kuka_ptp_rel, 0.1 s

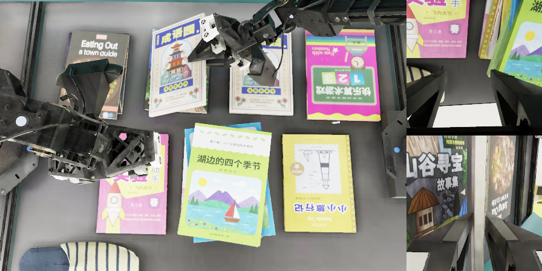R joints -36 25 19 -90 -43 -23, 180 32 96, -25 82 -51, 2 53 85, 8. L joints -13 -10 16 2 74 -110, -71 131 232, 0 -17 -99, 11 -98 17, 39. Camera -169 0 809, 25 2 -97, 2 -100 -2

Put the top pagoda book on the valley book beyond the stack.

R: PTP_REL {A1 0.06, A2 0.39, A3 -0.18, A4 -0.03, A5 0.11, A6 0.00}
R: GRIP(0.0)
L: GRIP(38.1)
